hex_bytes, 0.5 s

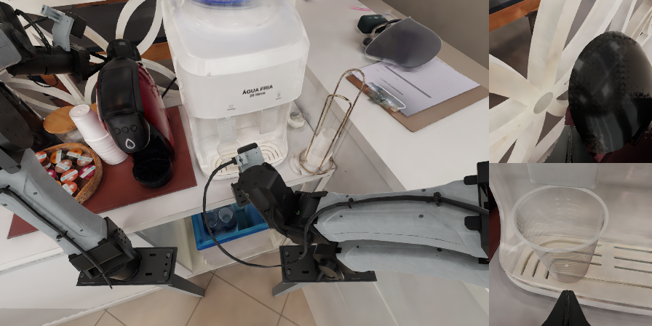R -9 484 297, -40 45 80, 89 -2 45, 0. L -372 337 548, 48 47 75, 85 -3 -52, 0. Camera 571, 0 83 55, 100 0 0

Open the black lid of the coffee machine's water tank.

800800800800800800FFF80D8037F780D8057F8FFF
